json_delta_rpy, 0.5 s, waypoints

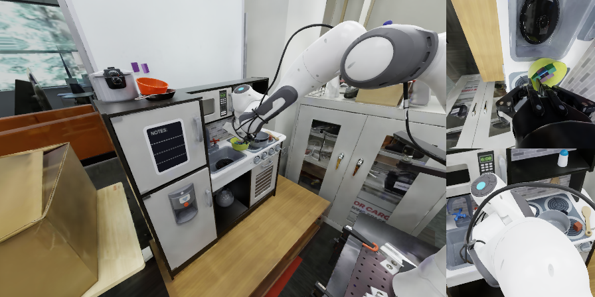R 756 -178 65, 22 -35 -91, 97 3 23, 17. Camera 204 456 479, 67 -56 -48, -66 -75 -5

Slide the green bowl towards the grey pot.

{"arm": {"position": {"x": 16.3, "y": 17.6, "z": 14.6}, "rotation": {"roll": 6.8, "pitch": 11.8, "yaw": 36.1}, "grip": 0.43}}
